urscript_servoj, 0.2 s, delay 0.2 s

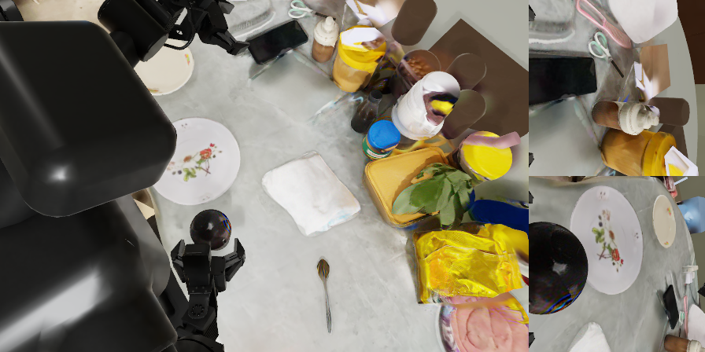R joints 61 -20 17 -130 23 8 26, 112 -36 101, 45 68 -58, 84 -55 0, 107. L joints 12 11 16 -114 -8 46 -36, 455 347 132, 78 -19 -60, -25 -97 -1, 107. Camera 139 -203 978, 16 24 -96, 82 -57 0
servoj([1.0686, -0.3545, 0.2958, -2.2767, 0.3949, 0.1353, 0.4568]) # right
rq_move(0) # right
servoj([0.2011, 0.1863, 0.2816, -1.9965, -0.1439, 0.8001, -0.6261]) # left
rq_move(0) # left

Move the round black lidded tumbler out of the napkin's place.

servoj([1.0097, -0.3491, 0.3367, -2.2424, 0.3989, 0.1584, 0.4459]) # right
